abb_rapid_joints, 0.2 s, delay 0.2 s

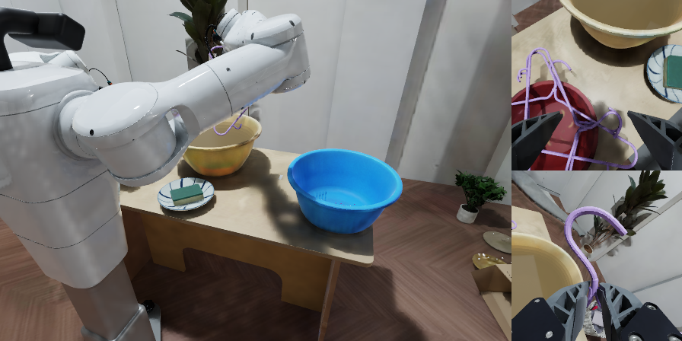R joints 22 -56 -15 -79 63 24 14, 661 -29 442, 74 50 -46, 67 -42 62, 14. L joints -2 -6 2 -103 -63 59 -29, 440 337 226, 36 -24 -90, -56 -83 0, 78. Camera -286 -516 637, 79 33 -51, 38 -92 0
T_ROB_R: MoveAbsJ [21.8,-55.9,-15.4,-79.2,62.6,24.4,14.0], vmax, fine, tool0;
T_ROB_R: g_MoveTo 14.2;
T_ROB_L: MoveAbsJ [-1.9,-6.1,2.5,-103.4,-62.9,59.2,-29.0], vmax, fine, tool0;
T_ROB_L: g_MoveTo 77.9;

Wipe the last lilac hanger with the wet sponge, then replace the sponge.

T_ROB_R: MoveAbsJ [12.2,-61.7,-12.5,-78.4,65.9,21.7,-3.1], vmax, fine, tool0;
T_ROB_R: g_MoveTo 0.0;
T_ROB_L: MoveAbsJ [-12.8,-9.1,16.6,-112.1,-79.4,59.2,-10.3], vmax, fine, tool0;
T_ROB_L: g_MoveTo 78.8;
